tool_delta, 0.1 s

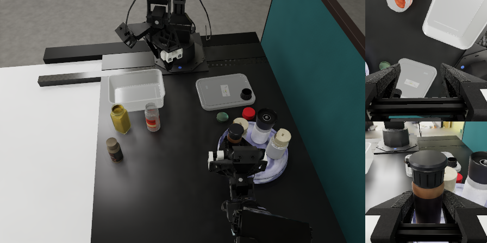R 145 699 447, 0 13 99, 100 -1 0, 35. L -59 592 656, -1 100 -2, -52 1 86, 58. Camera 815, 0 81 59, 100 0 0

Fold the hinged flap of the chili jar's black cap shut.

R502539490492501501489 L498502507497498499501
